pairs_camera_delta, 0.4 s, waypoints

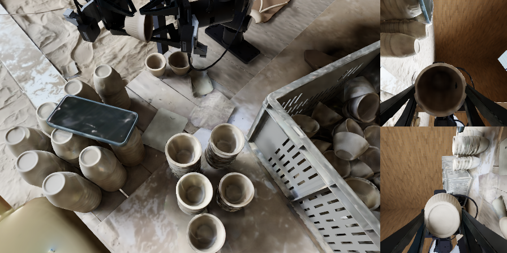R -126 -232 530, 72 63 -30, 0 42 91, 54. L -91 -226 527, -96 26 -12, 0 -43 -90, 68. Camera 574, 0 -45 -89

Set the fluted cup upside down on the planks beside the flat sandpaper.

R: position x=+0 y=+0 z=+1 rotation rx=+0.4 ry=+0.1 rz=+0.0 grip=-4 | L: rotation rx=-0.1 ry=-0.1 rz=+0.0 grip=+16
